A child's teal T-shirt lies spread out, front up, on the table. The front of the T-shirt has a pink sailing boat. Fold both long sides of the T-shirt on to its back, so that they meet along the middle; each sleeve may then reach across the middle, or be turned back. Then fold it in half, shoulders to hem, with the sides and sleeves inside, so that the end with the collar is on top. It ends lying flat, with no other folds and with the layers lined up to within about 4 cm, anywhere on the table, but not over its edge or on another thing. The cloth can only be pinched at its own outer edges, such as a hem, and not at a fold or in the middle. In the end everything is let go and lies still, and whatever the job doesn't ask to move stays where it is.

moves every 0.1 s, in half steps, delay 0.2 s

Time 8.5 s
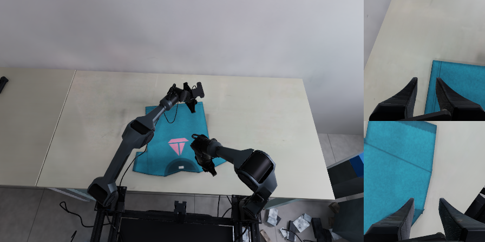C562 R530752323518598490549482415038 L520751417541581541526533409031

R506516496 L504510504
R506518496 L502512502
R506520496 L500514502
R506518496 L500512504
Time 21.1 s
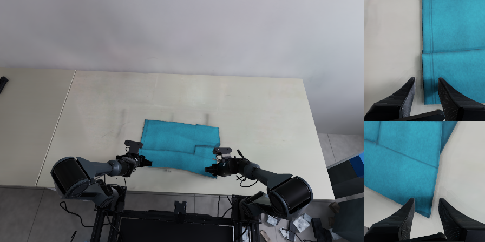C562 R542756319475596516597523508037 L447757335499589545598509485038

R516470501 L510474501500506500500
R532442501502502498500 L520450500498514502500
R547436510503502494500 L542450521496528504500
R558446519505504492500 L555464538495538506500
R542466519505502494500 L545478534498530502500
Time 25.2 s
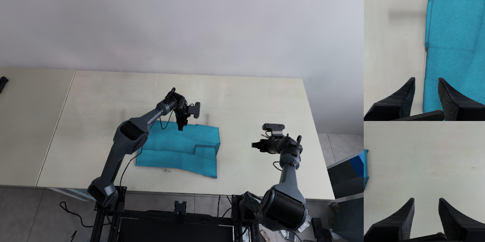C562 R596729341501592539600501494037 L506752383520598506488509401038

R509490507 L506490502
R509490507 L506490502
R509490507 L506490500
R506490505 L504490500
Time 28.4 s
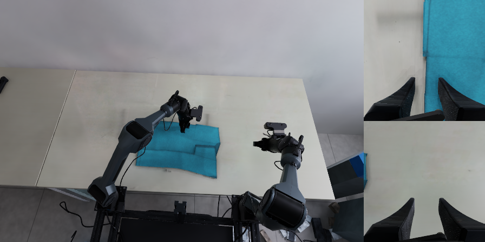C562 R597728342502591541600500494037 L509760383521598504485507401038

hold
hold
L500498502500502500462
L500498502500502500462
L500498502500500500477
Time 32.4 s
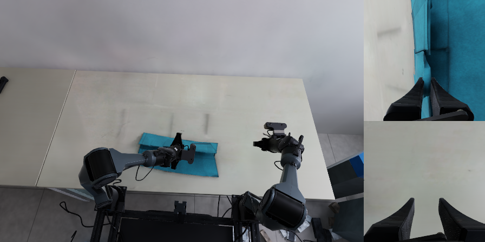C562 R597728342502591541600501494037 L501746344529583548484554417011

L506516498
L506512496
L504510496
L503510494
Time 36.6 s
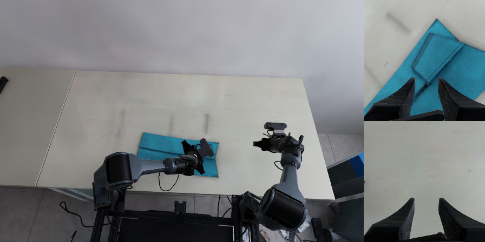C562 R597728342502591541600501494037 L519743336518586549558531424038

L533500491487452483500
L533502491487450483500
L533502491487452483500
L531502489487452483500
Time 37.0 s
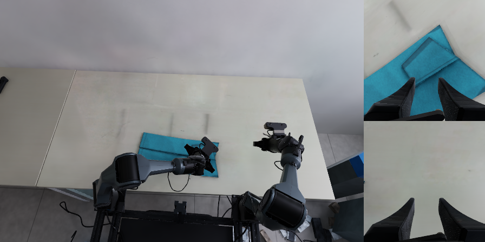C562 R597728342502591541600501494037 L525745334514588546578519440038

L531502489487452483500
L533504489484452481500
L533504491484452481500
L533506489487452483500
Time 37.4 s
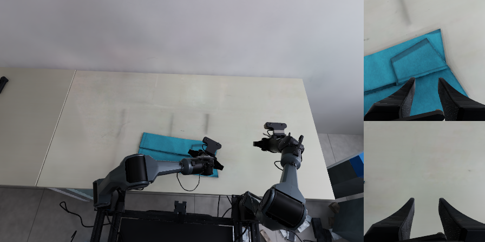C562 R597728342502591541600501494037 L531746332511590542593505464038

L529504492487454485500
L525504492489460487500
L521502492491468489500
L512498495493478493500
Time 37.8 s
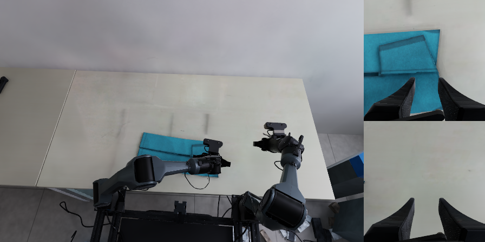C562 R597728342502591541600501494037 L537748330510592538599495486038

L510496497496482494500
L512498497496480494500
L514498497493478493500
L514500495493478493500
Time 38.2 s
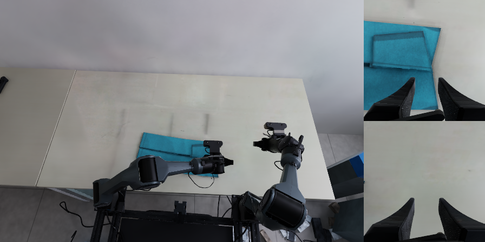C562 R597728342502591541600501494037 L539749330510593536600491495038

L512498497494482495500
L506496500498488496500
L502494500498492498500
L500492502
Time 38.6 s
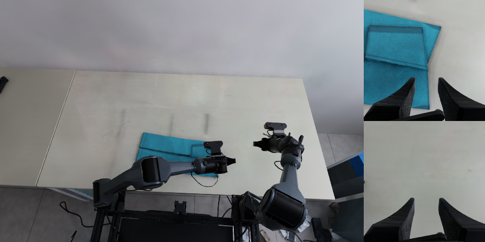C562 R597728342502591541600501494037 L541750329510593534599488505038

L500492502
L498494502
L498494502
L498494502
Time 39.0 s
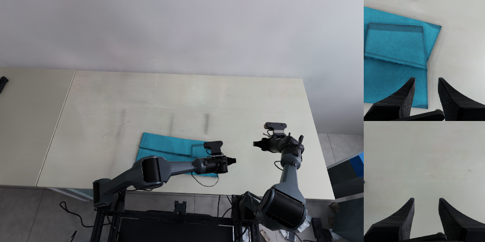C562 R597728342502591541600501494037 L541750329510594534599488506038

L500494500
hold
hold
hold
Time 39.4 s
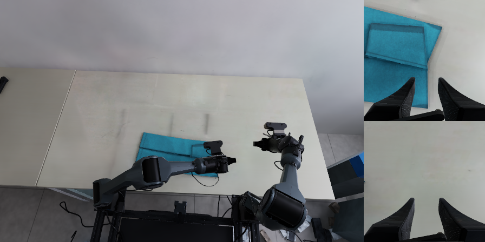C562 R597728342502591541600501494037 L541749329509594534599488507038

hold
L504516502500498502500
L506528502500496504500
L506536502498494506500
L502528500498496506500
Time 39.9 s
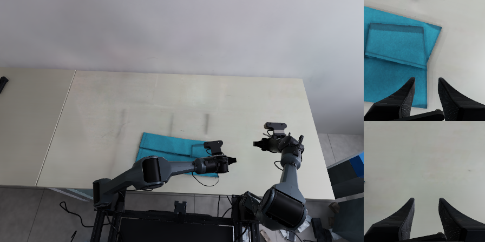C562 R597728342502591541600501494037 L542751329509594534599488508038

L500524500
L500522498500498504500
L502522498
L502522498500498502500
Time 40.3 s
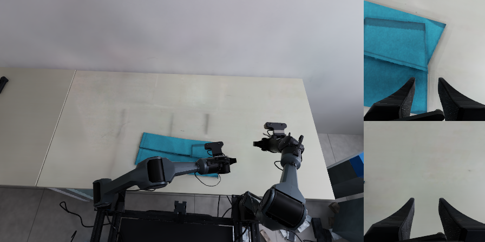C562 R597728342502591541600501494037 L542755329505594533599491510038

L500522500500498502500
L500520500500498502500
L502518502
L502512502
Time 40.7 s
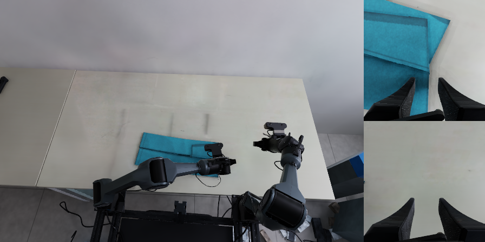C562 R597728342502591541600501494037 L542758329504594533599492512038

L502506502
L502504500
L502504500
L502504500
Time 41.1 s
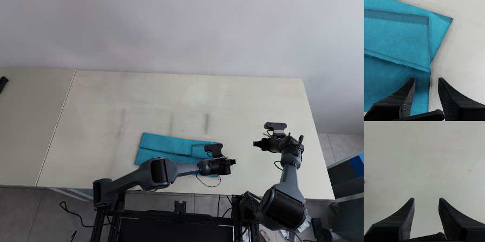C562 R597728342502591541600501494037 L542759329503594533599492512038

L502504502
L502504500
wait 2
L500502500500500502462
L500502500500500502462
L500502500500500502477
L500502500500500500489
L500500500500500500489
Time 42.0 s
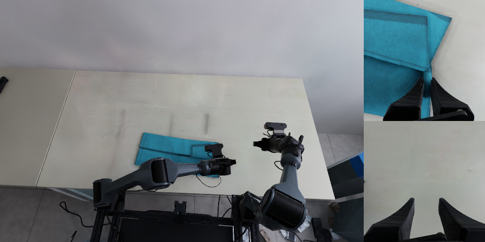C562 R597728342502591541600501494037 L542759329503594533599492512012

L500500500500500500489
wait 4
L496472500495502492490
L492442501491502487490
L476402502484506477490
L465372509481510469490
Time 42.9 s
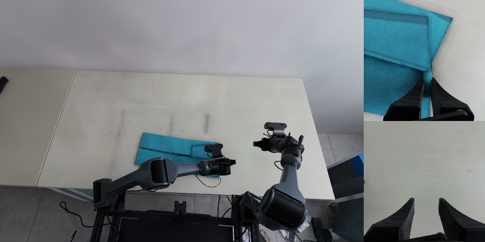C562 R597728342502591541600501494037 L540755328505595531599491512012

L443366515480516472490
L427372516480520478490
L407388516483524483490
L395402515485524487490
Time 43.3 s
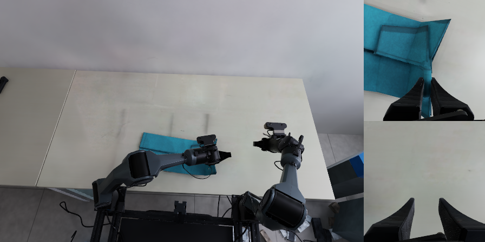C562 R597728342502591541600501494037 L532737330519596520598480507012

L399428512489522489490
L406448510493518491490
L412460507495516490490
L436472505497510490490
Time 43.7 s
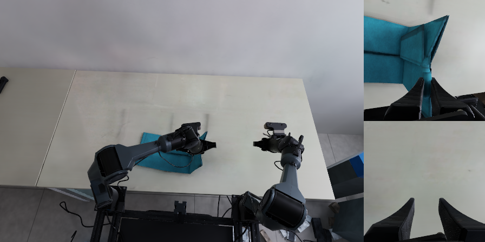C562 R597728342502591541600501494037 L514723333527596510596474496012

L436478507499510490490
L431482510499510490490
L421482513501512490490
L441482511503510490490
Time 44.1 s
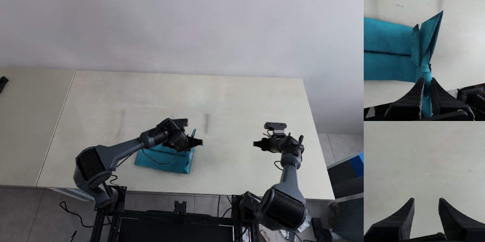C562 R597728342502591541600501494037 L502721334530595507595471491012

L439490511503510488490
L433496512505508486490
L421500513505508486490
L441498511505506488490
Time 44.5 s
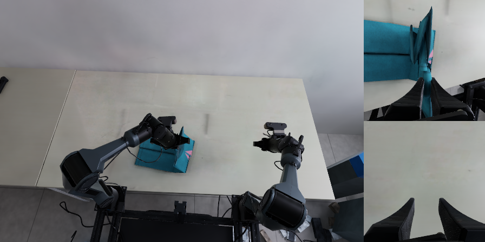C562 R597728342502591541600501494037 L492720336534594505594467487012

L443506511505506484490
L437514511504506478490
L429520512504506476490
L447512510504504480490
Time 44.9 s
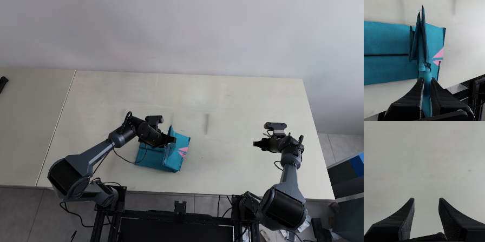C562 R597728342502591541600501494037 L480723337540591504591461484012

L451518510506504477490
L447528510506502475490
L437536511506502471490
L453526510506502477490
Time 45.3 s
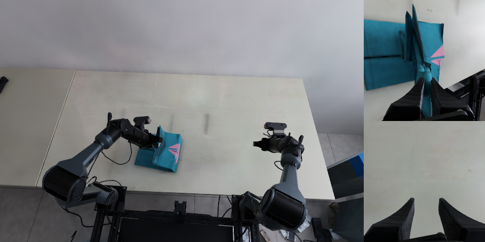C562 R597728342502591541600501494037 L470727338550586503585451482012

L459534509504502478490
L458548505500502474490
L454556504500502472490
L466544501500502476490
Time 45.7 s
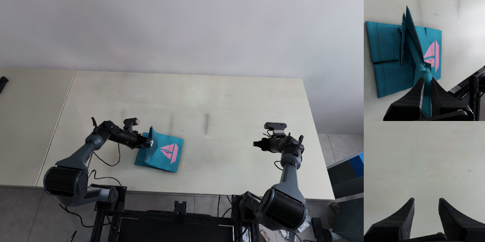C562 R597728342502591541600501494037 L460734341560580505579442481012

L478538500500502478490
L486536499498502478490
L490534497498502480490
L492526497499500482490
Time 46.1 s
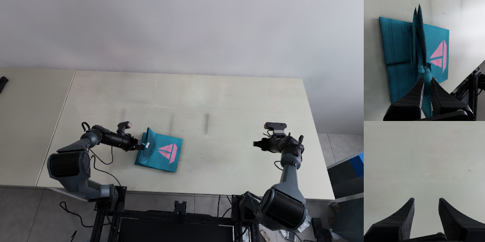C562 R597728342502591541600501494037 L454743342569572503571432481012

L494520497499500484490
L496518496499498488490
L498516496499498488490
L496516496499498490490
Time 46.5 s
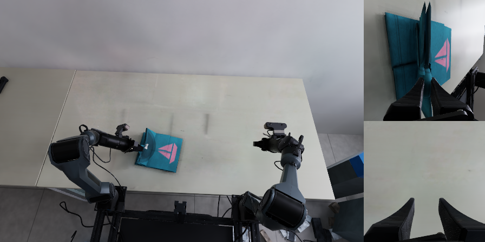C562 R597728342502591541600501494037 L453747342574567502566428481012

L494520495501500492490
L492522497
L492520497502500498490
L494514498
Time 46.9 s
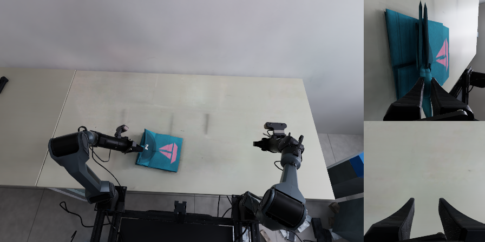C562 R597728342502591541600501494037 L453749342578562502561423482012

L494512498
L494510500
L494510500
L494510498
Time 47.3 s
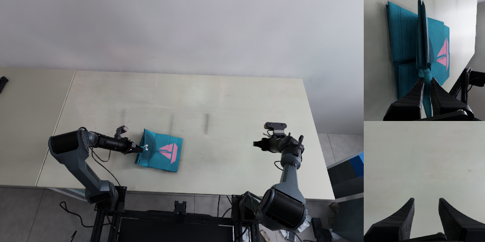C562 R597728342502591541600501494037 L453749341579561501561422482012

L494508498
L496508500
L496506500
L496504502
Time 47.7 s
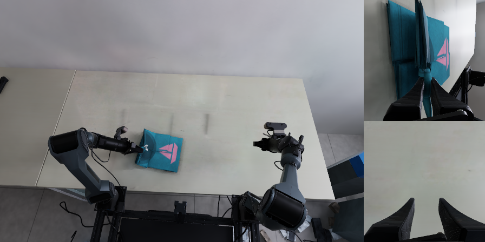C562 R597728342502591541600501494037 L453749341579561502560422482012

L498504502
hold
hold
hold
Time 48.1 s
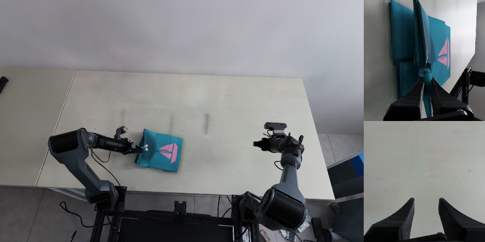C562 R597728342502591541600501494037 L452750341579562502561423482012

hold
hold
hold
hold
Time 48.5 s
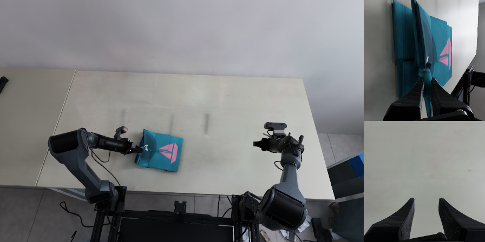C562 R597728342502591541600501494037 L452751342578563503562424482012

L502496498
L502496498
L502496498
L502496498
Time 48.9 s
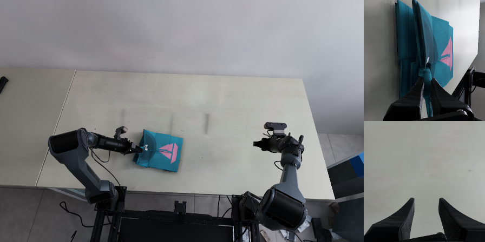C562 R597728342502591541600501494037 L452751342578563503562424482012

L502496498
L502496498
L502496498
L502496498
L502496498
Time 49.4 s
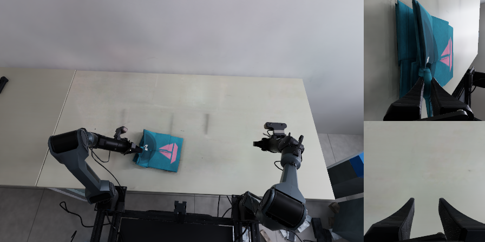C562 R597728342502591541600501494037 L452751342578563503562424482012

L502498498
hold
hold
hold
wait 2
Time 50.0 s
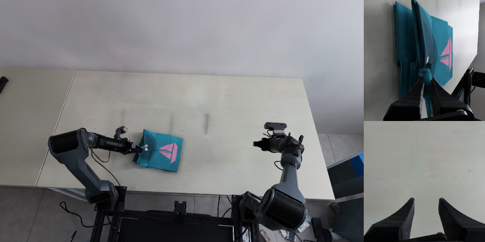C562 R597728342502591541600501494037 L452751342578563503562424482012

hold
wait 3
L500500500500500500529
L500500500500500500529
L500500500500500500521
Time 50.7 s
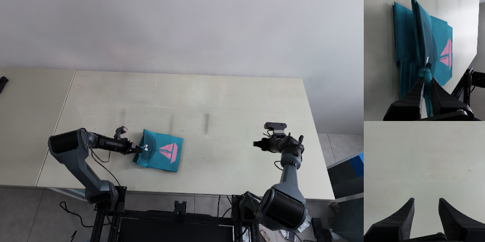C562 R597728342502591541600501494037 L452750341578563503562424482018

L500498502500500500505
L500498502
hold
hold
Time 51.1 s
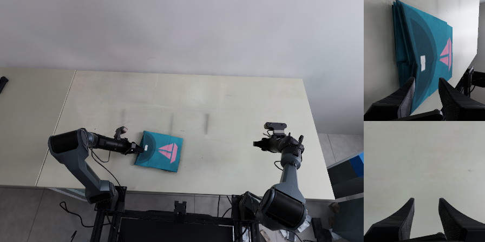C562 R597728342502591541600501494037 L452751341578563502562424482040

hold
hold
L488468503502500502500
L474434506506500505500
